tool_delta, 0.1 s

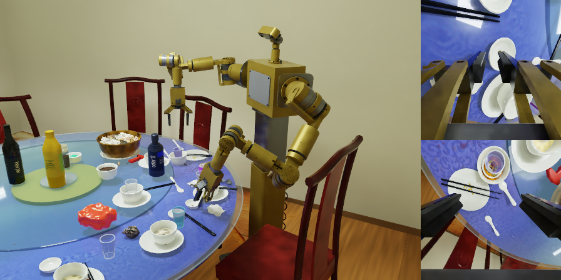R -183 666 2059, 0 100 0, -100 0 -10, 89. L -51 830 1474, -31 88 37, -57 -48 67, 21. Camera 877, 0 34 94, 100 0 0

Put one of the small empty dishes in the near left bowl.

R500500500500500500501 L499501505500500500502
